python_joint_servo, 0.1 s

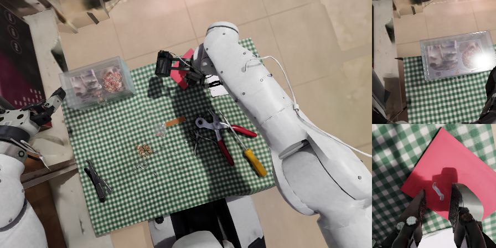R joints -27 -84 42 -25 -69 -47 45, 561 -126 22, 14 30 -94, 91 -42 0, 28. L joints 69 -77 -85 -106 72 0 -60, 559 241 250, 81 -14 -57, -16 -99 2, 120. Camera 374 -71 683, 3 0 -100, -29 -96 -1
right.servo_j([-0.471, -1.461, 0.729, -0.443, -1.202, -0.821, 0.791])
right.gripper.move(0.028)
left.servo_j([1.210, -1.339, -1.491, -1.842, 1.254, 0.003, -1.055])
left.gripper.move(0.120)

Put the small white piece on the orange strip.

right.servo_j([-0.450, -1.487, 0.709, -0.371, -1.229, -0.825, 0.734])
right.gripper.move(0.029)
